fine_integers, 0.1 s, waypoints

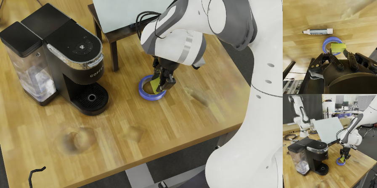R 513 -92 52, 7 31 -95, -95 30 3, 52. Camera -106 384 1176, 46 -30 -84, -55 -84 0
51285,-9178,5228,-17023,23322,3067,5154

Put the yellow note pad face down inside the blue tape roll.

52568,-9358,4393,-17013,23012,2830,1130
